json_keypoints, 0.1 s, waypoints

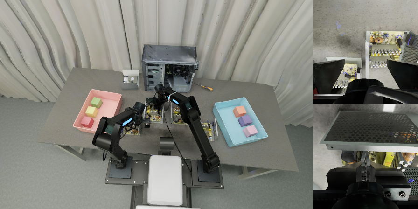R 427 80 62, 0 39 -92, -100 0 0, 3. L 253 177 139, 19 -1 -98, 3 100 -1, 83. Camera -188 37 1146, 51 2 -86, 4 -100 0
{"right": {"points": [427.4, 32.3, 172.7, 438.8, 79.8, 62.4, 415.4, 79.7, 62.5]}, "left": {"points": [229.8, 178.1, 256.3, 254.3, 228.0, 138.2, 251.5, 125.3, 138.9]}}

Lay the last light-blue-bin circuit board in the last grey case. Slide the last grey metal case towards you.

{"right": {"points": [424.9, 37.4, 147.8, 435.0, 78.1, 35.0, 415.0, 78.2, 35.0]}, "left": {"points": [230.0, 177.6, 256.3, 254.3, 228.7, 138.4, 251.5, 124.5, 138.7]}}
